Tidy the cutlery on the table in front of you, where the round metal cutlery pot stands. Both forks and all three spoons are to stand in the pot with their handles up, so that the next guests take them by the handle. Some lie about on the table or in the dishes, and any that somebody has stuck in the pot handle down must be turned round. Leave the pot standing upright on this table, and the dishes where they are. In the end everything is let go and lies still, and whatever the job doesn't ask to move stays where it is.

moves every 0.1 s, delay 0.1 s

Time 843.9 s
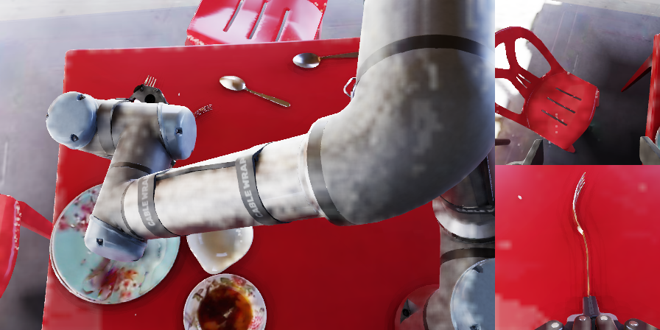C562 R463715368527591532576500435002 L358612299485588545594499534088

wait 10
R500494499
R500488499
R500482499
R499477500
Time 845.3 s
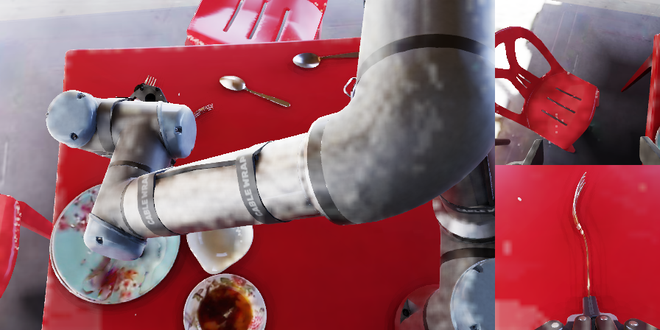C562 R464714368528591532576500435002 L358612299485588545594499534088

R499475500
R499480500
R499485500
R499491500
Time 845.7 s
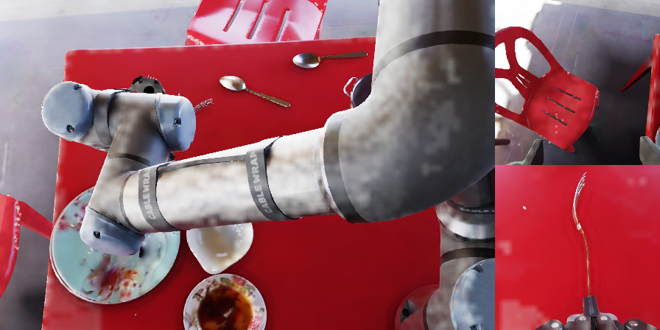C562 R464709368528591532576500435002 L358612299485588545594499534088

R499494500
R499496500
R499497500
R499498500
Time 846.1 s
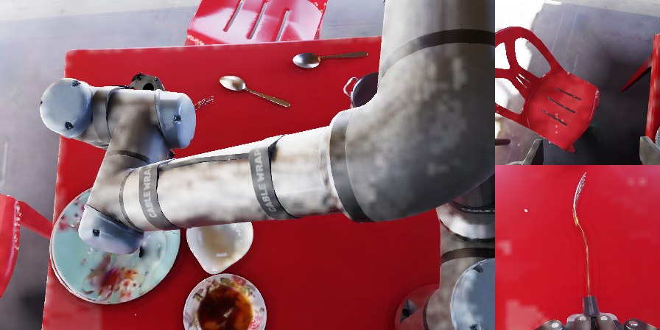C562 R464708368528591532576500435002 L358612299485588545594499534088

hold
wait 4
R504495505500503501498
R518481520499513505498
R541460541498528510498
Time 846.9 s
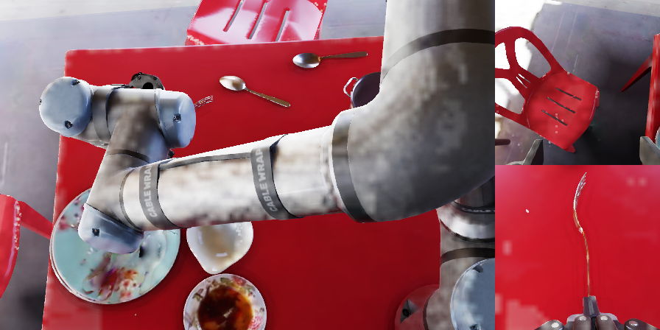C562 R464707369527591532575501434002 L358612299485588545594499534088

R570435562497545517498
R563443555497540515498
R587425564497551519498
R568443547498539514498
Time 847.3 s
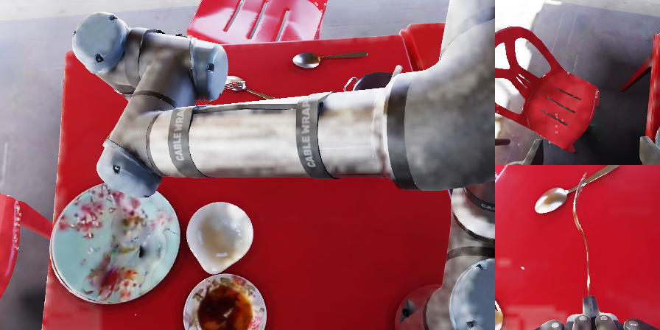C562 R478694382524595521550507414002 L358612299485588545594499534088

R594425553498551518498
R574442538499540514498
R600425541498552518498
R579442529499540514498
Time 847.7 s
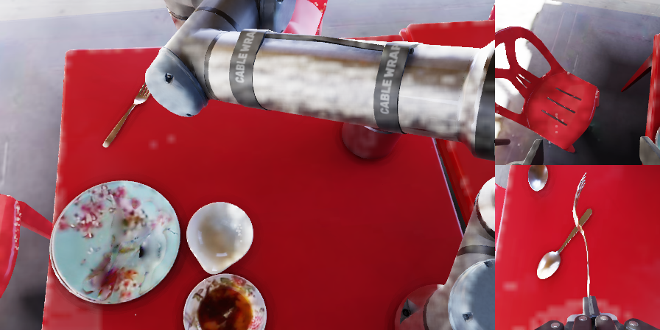C562 R497678393517598512514510401002 L358612299485588545594499534088

R602427528499551518498
R616418522499557520498
R596433515499547517498
R600431508499548517498
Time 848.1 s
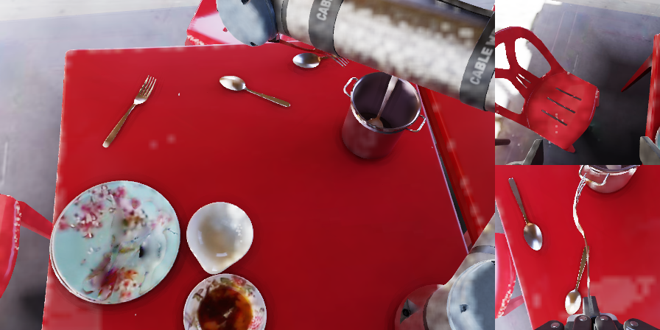C562 R522660400506600506470508405002 L358612299485588545594499534088

R591437501499544516498
R575448497499536513498
R554463496499526509498
R533478497499516506498
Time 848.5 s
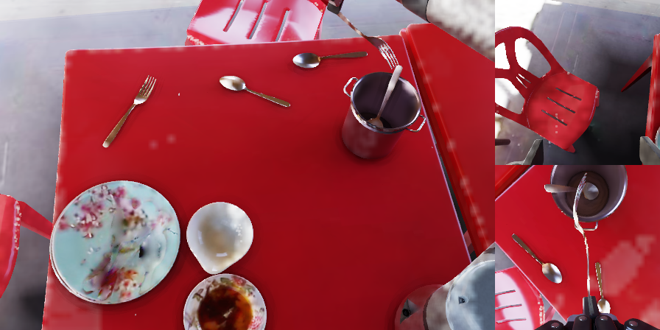C562 R542646400496600505440502420002 L358612299485588545594499534088

R518489498500509503498
R509495499500504501498
R504498499
R503500499
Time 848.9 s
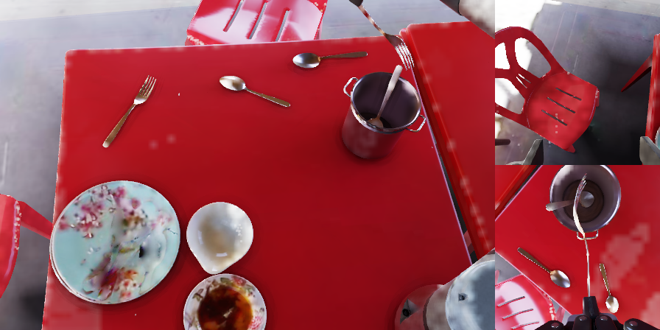C562 R546643400494600506435500424002 L358612299485588545594499534088

R502500499
hold
hold
hold
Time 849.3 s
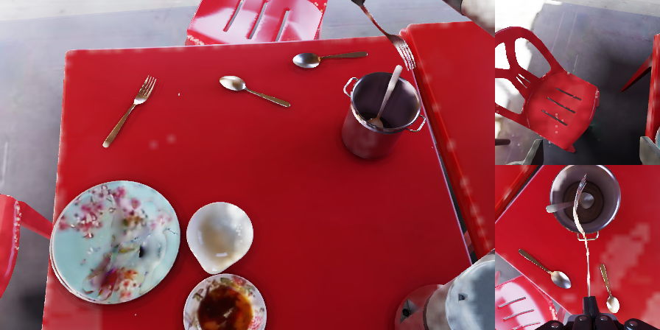C562 R546643400494600506434500425002 L358612299485588545594499534088

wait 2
R502505498502500503498
R504510496504500506498
R506514494507500508498
R508516493508500510498
R509518492509500510498
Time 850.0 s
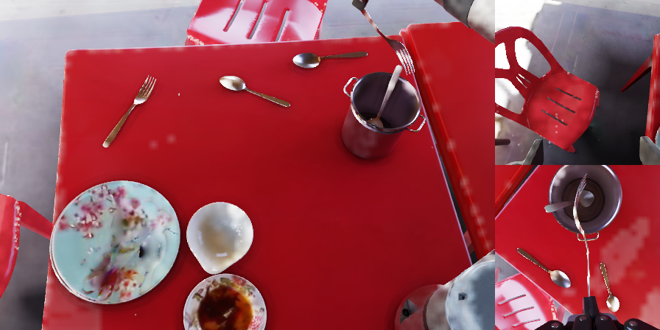C562 R547646399490599509434500425002 L358612299485588545594499534088

R510518492509500511498
R510519491509500511498
R510519491509500510498
R508516492507500509498
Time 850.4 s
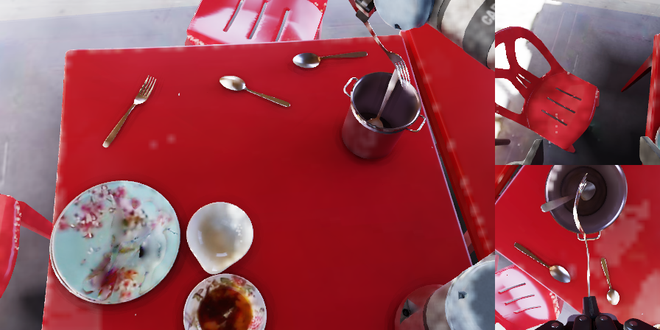C562 R550650397481597516434500425002 L358612299485588545594499534088

R509515492507500508498
R509515492507500508498
R510516492508500509498
R510517491508500509498
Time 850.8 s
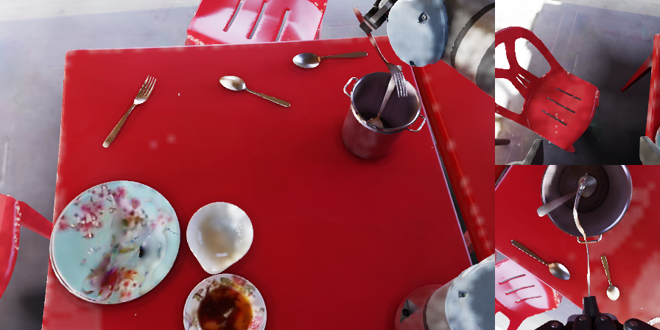C562 R552654395475594522434500425002 L358612299485588545594499534088

R509516492507500509498
R510517492507500509498
R510517491507500508498
R510518491507500508498
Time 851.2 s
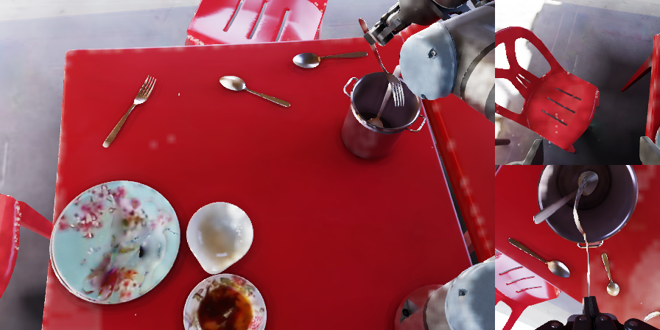C562 R554658393468591528434500425002 L358612299485588545594499534088

R510518491508500508498
R510518491508500509498
R508514493506500507498
R508514493506500507498
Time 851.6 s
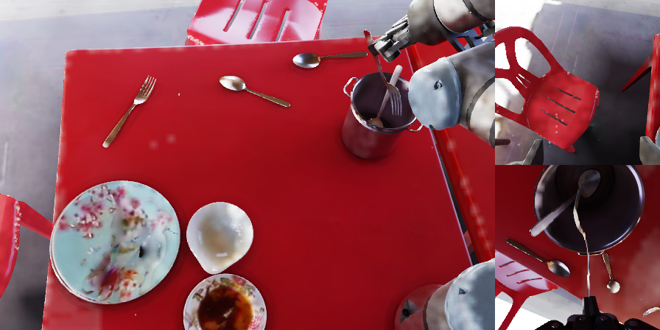C562 R557663391462586533434500425002 L358612299485588545594499534088

R509514492506500507498
R509515492506500507498
R510517491507500508498
R510518491507500508498
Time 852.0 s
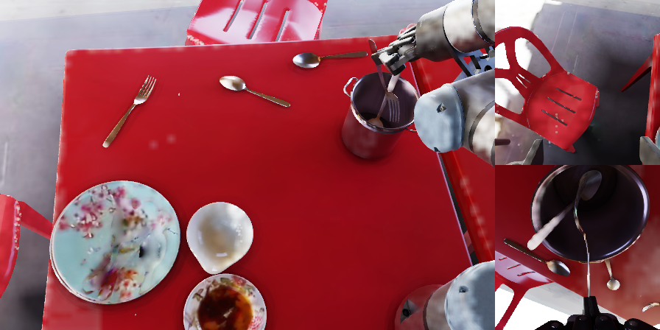C562 R559666389457582537434500425002 L358612299485588545594499534088

R509516492506500507498
R509516492506500507498
R509516492506500507498
R510517491506500507498
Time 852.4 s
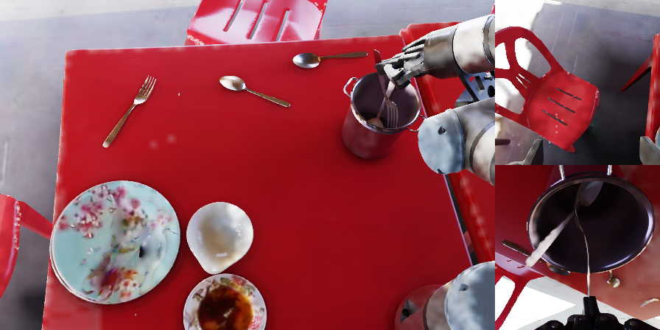C562 R561670387452577542434500425002 L358612299485588545594499534088

R510518491506500507498
R511518490506500507498
R510518491506500507498
R510518491506500507498
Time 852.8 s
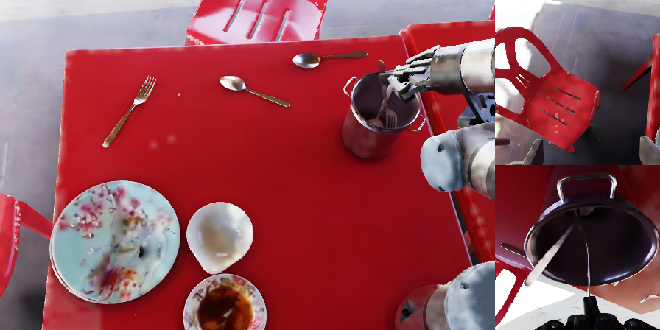C562 R564675385448572546434500425002 L358612299485588545594499534088

R508515493505500506532
R506511494504500505532
R504507496502500503532
R502503498501500502532
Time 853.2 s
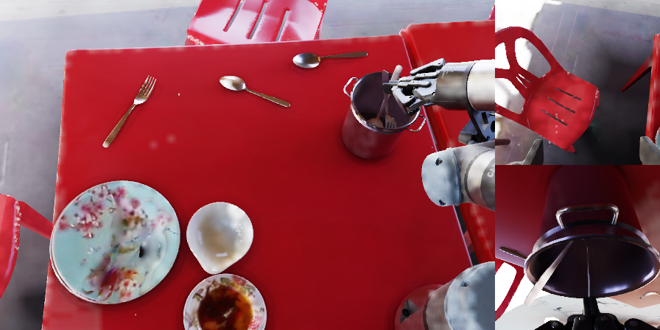C562 R565678383445568548434500425017 L358612299485588545594499534088

R502496498501500501517
R502489498
R503483497
R504478497
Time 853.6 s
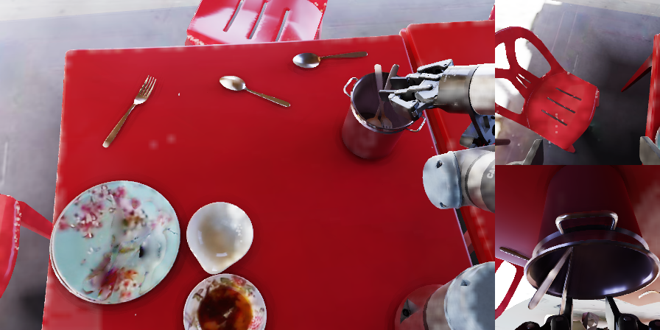C562 R566677382444567549434500425034 L358612299485588545594499534088

R504476497
R504475497
R504475496
R504479497
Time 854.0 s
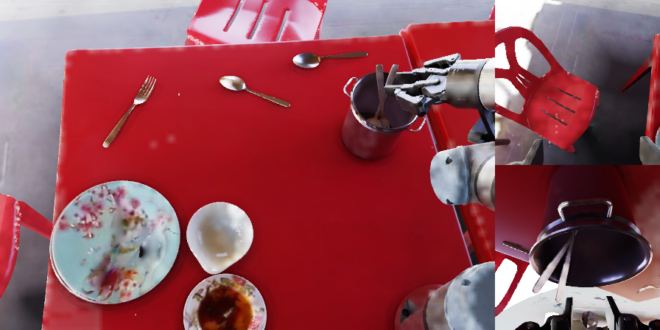C562 R567672381444567549434500425034 L358612299485588545594499534088

R504479497
R504478497
R504477497
R504475497
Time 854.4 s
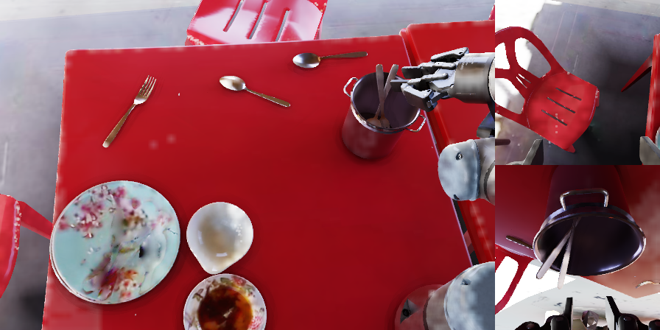C562 R568667380444567549434500425034 L358612299485588545594499534088

R504475497
R504474497
R504474496
R503478497
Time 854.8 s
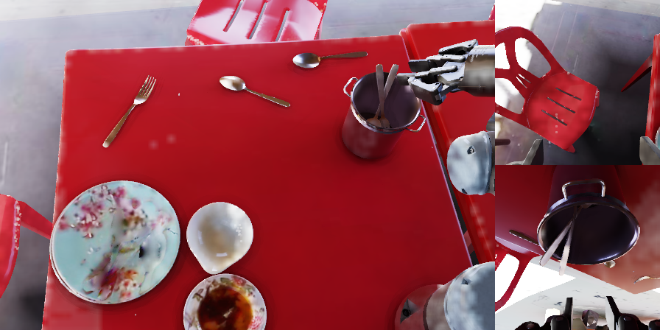C562 R569661380444567549434500425034 L358612299485588545594499534088

R502484498
R502490499
R501494500
R500497500
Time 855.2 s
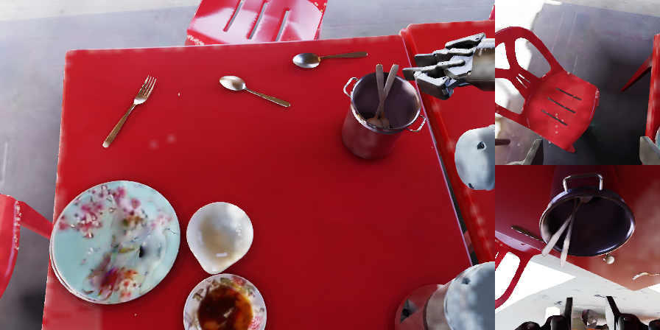C562 R570658379444567549434500425034 L358612299485588545594499534088

R500498500
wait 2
R500499503500499499500
R499501509500497497500
R498505519499493494500
R497510531498489491500
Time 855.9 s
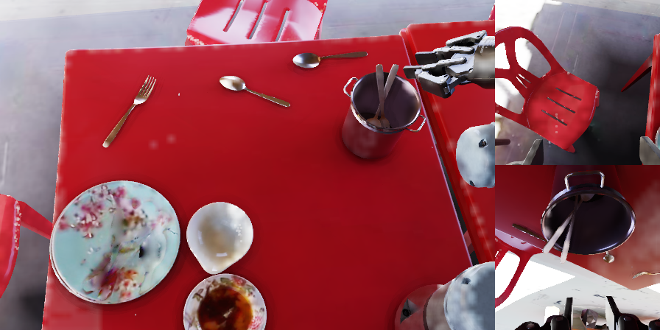C562 R569657380444568548435501424034 L358612299485588545594499534088

R495516544498485487500
R494523555497480484500
R493531565497476482500
R491541572496472481500
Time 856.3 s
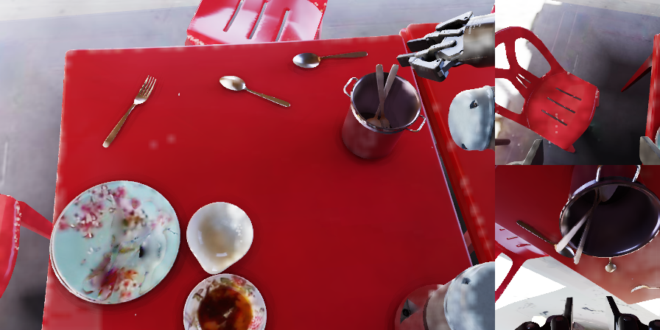C562 R568661391446575540446506416034 L358612299485588545594499534088

R490551576495468482500
R490561577494466482500
R490569576494464484500
R491576572494464486500
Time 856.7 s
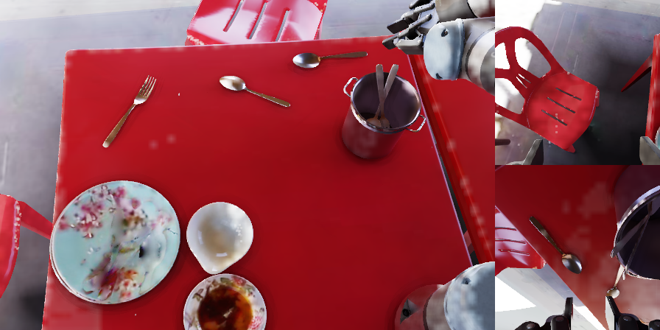C562 R566673409451584523471509405034 L358612299485588545594499534088

R492581566493464488500
R493582558493465490500
R494580549493468492500
R495573540494472495500
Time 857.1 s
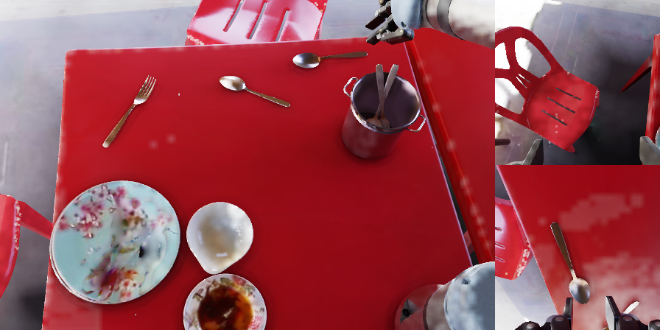C562 R565691425455589504501505400034 L358612299485588545594499534088

R496562530495477496500
R497547521496483498500
R497532512497489499500
R498520506498493499500
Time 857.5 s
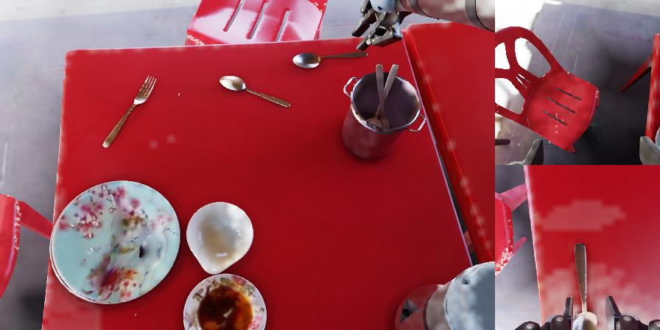C562 R564705432458590493519501402034 L358612299485588545594499534088

R499511503499496499500
R499506501
R499504500
R499503500
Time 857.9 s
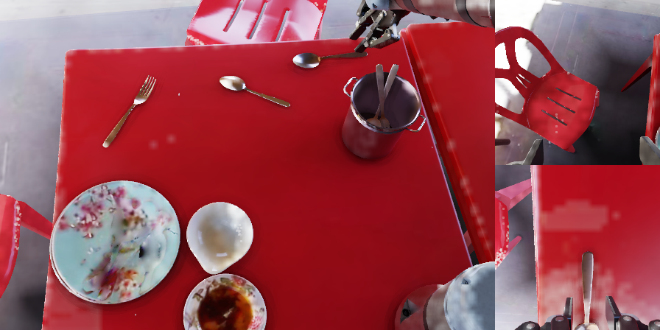C562 R564707433459591491522500402034 L358612299485588545594499534088

R499502499
hold
hold
hold
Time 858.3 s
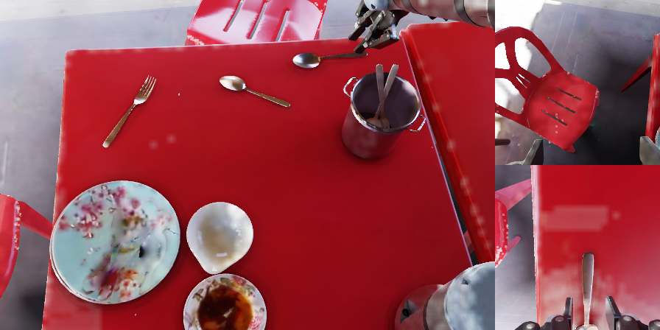C562 R563708433459591491522500403034 L358612299485588545594499534088

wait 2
R500506500500500501489
R499511500500500501489
R499516501500500501489
R499519500
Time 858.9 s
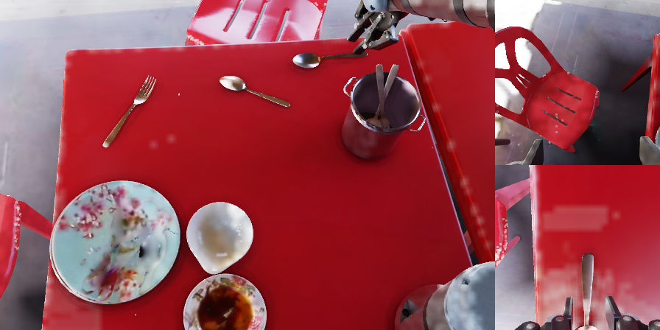C562 R563709433459591491522500403024 L358612299485588545594499534088

R499517500
R500516500
R500515500
R500512500
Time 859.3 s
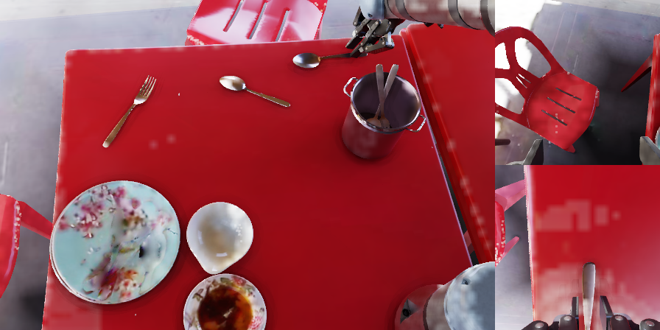C562 R563713433459590490522500403023 L358612299485588545594499534088

R500509501
R500506501500499500477
R500503501500499500477
R500502500500499500477
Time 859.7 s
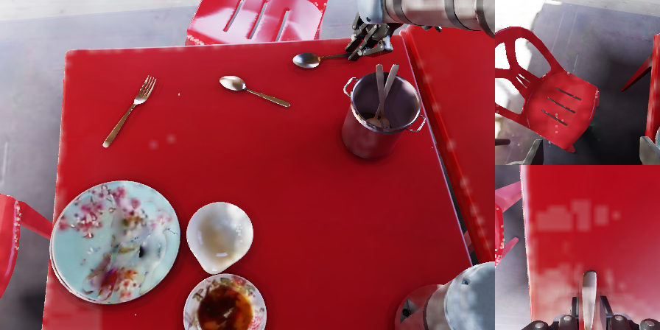C562 R563715433459590490523500403023 L358612299485588545594499534088

hold
R500500501500500500488
R500500501500500500488
R500500501500500500488
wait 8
R500494499
R500488499
R500482499
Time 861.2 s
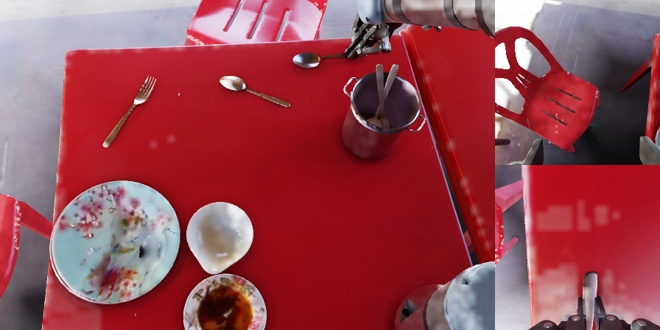C562 R563715433459590490523500403012 L358612299485588545594499534088

R500477500
R500474501
R500479501
R500485501
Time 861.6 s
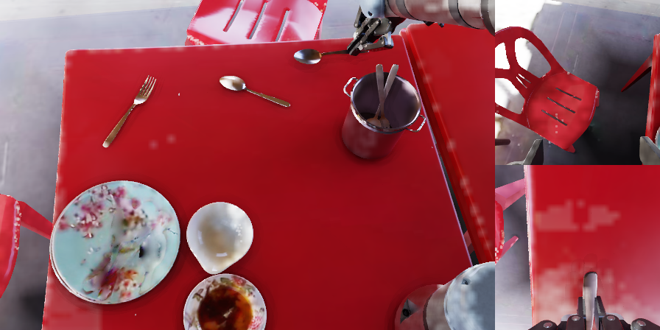C562 R563711433459590490523500403012 L358612299485588545594499534088

R500490501
R500494501
R500496501
R500498501
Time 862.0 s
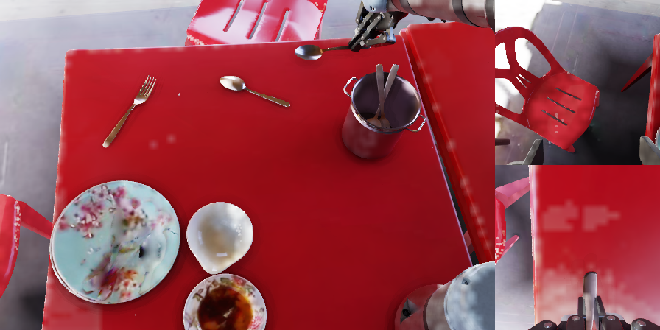C562 R563708433459590490523500403012 L358612299485588545594499534088

hold
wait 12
R501495498501499498490
R504480494503496495490
R509457487506491490490
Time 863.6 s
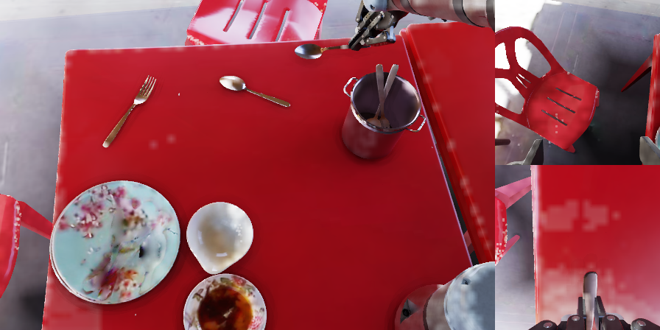C562 R564708433459591490523500403012 L358612299485588545594499534088

R514430478509486485490
R522406466512480480490
R531387454514476476490
R526408461512480480490
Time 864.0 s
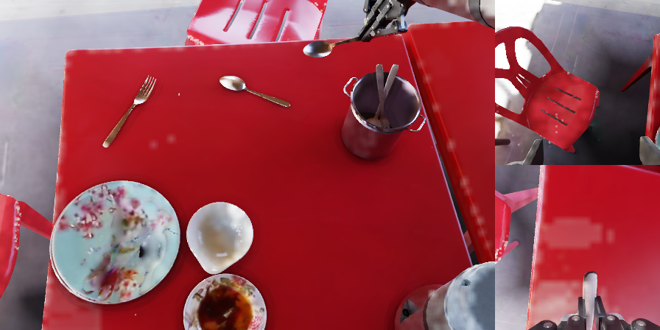C562 R567691427473596493535503407012 L358612299485588545594499534088

R533402453513479478490
R539401446513478477490
R546397439513477475490
R538418450510481480490
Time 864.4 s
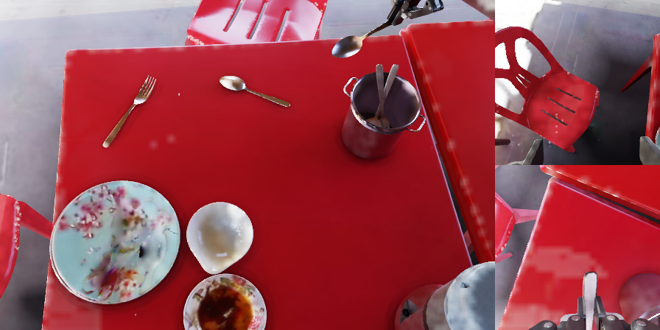C562 R576667415492600500552504415012 L358612299485588545594499534088

R539424451509482481490
R535436456508485484490
R529449463507488487490
R521464474505491491490
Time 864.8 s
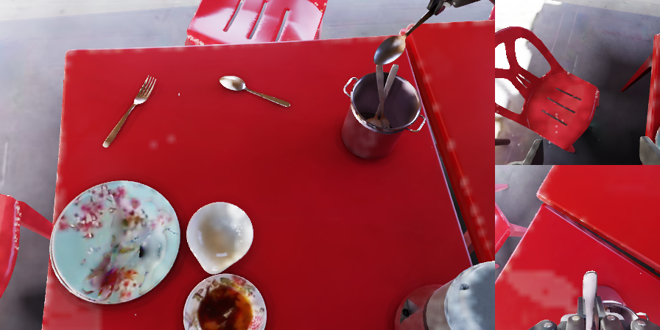C562 R585649404507599508564501424012 L358612299485588545594499534088

R512478484503495494490
R506488491502497497490
R503494496
R501497498
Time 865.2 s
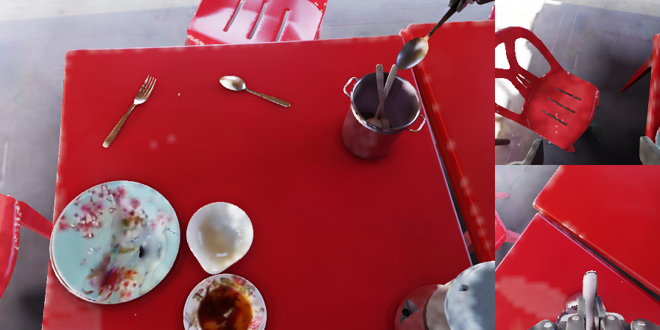C562 R588644400511599510568500426012 L358612299485588545594499534088

R500498499
hold
hold
hold
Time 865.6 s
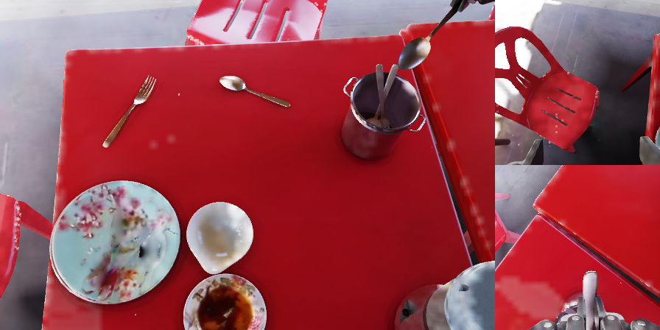C562 R588644400512599511568500427012 L358612299485588545594499534088

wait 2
R498505498502500498490
R495510496504500495490
R493514494507500492490
R493516493508500491490
R492518493509500490490
R492519492509500490490
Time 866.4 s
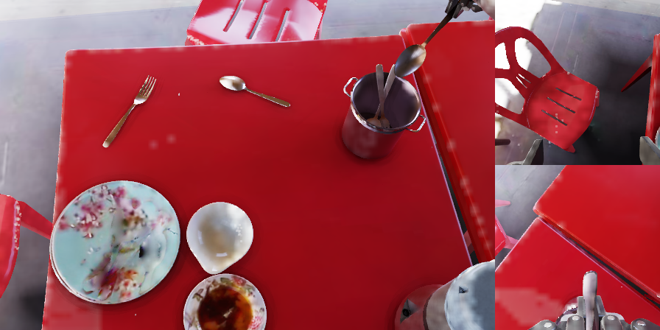C562 R586647398518597516568500427012 L358612299485588545594499534088

R491519492510500490490
R491519491510500490490
R492515493508500492490
R492515493508500493490
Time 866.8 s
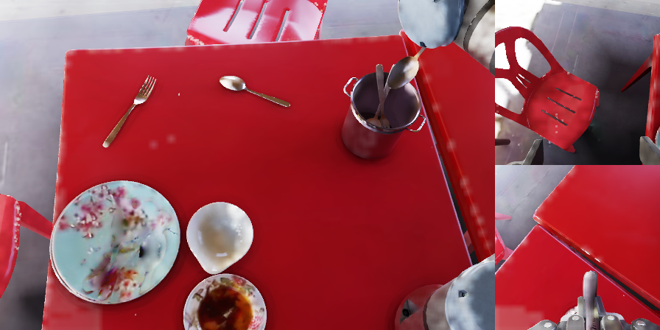C562 R584652396526594524568500427012 L358612299485588545594499534088

R492516493508500493490
R492517492508500492490
R491518492508500491490
R492516493507501492490
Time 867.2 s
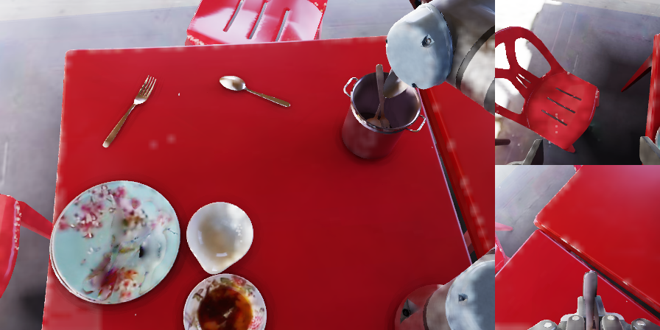C562 R582656394532590529568500427012 L358612299485588545594499534088

R492516493507501492490
R491517492508500492490
R491518492508500492490
R490518491508500492490
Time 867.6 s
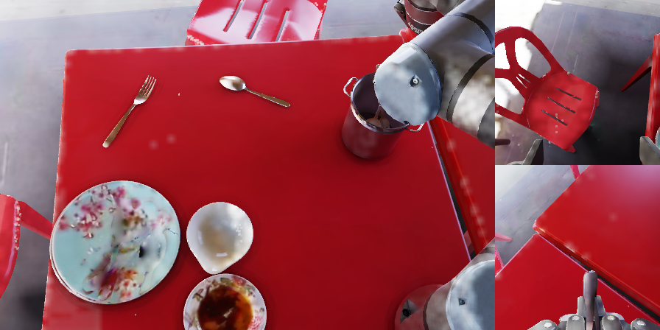C562 R580660392538586535568499427012 L358612299485588545594499534088

R491518491508500492490
R490518491508500492490
R491518491508500492490
R490519491508500492490
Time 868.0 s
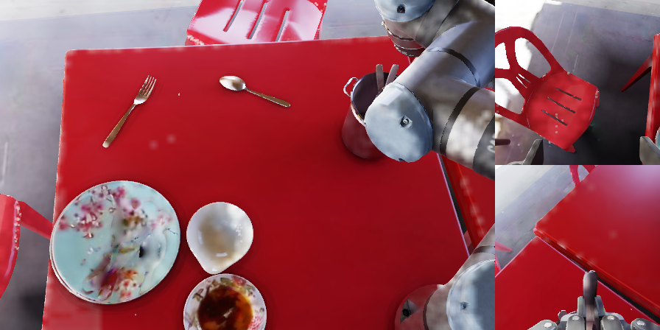C562 R578664390544581540568500427012 L358612299485588545594499534088

R490519491508500492490
R490519491508500492490
R492515493506500494490
R492516493506500494490
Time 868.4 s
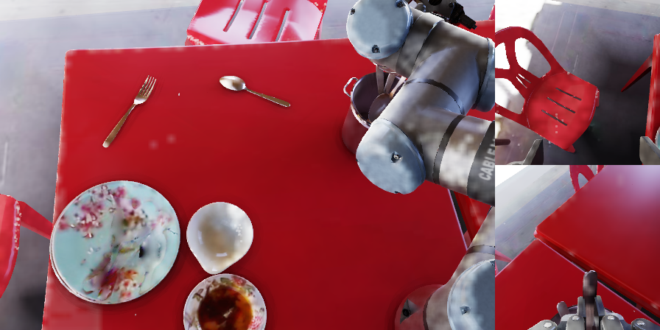C562 R575669388549575545568500427012 L358612299485588545594499534088

R492516493506500494490
R492518492506500493490
R491519491507500493490
R491518491507500493490
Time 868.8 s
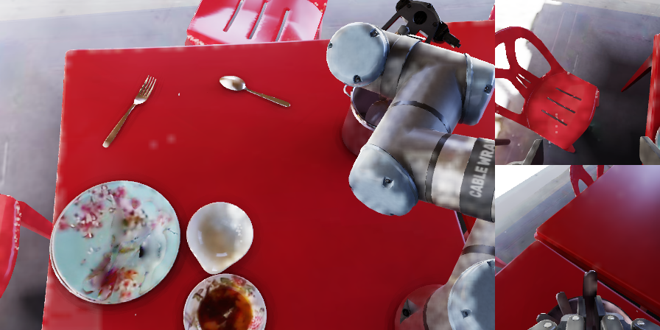C562 R573673386552570549568500427012 L358612299485588545594499534088

R492517492506500493490
R492516493506500494490
R494514494505500495490
R495511495504500496522
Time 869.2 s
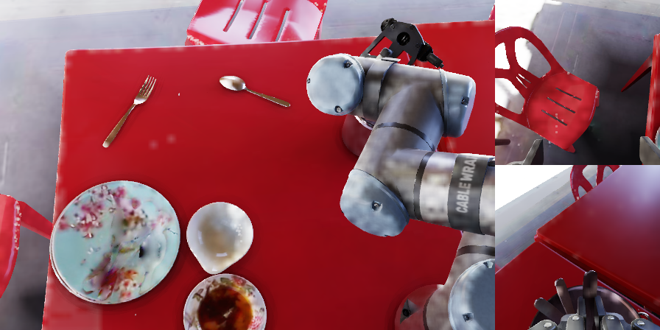C562 R571677384556564552568500427012 L358612299485588545594499534088

R496508496503500497522
R498505498502500498522
R499502499501500498522
R499495499500500499511
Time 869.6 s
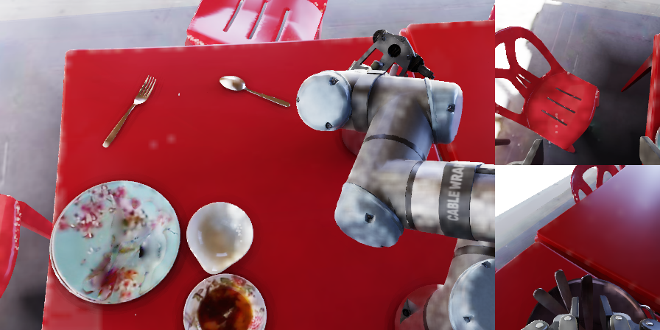C562 R571678384557562554568501427034 L358612299485588545594499534088

R498489498
R496483497
R495479497
R495477496
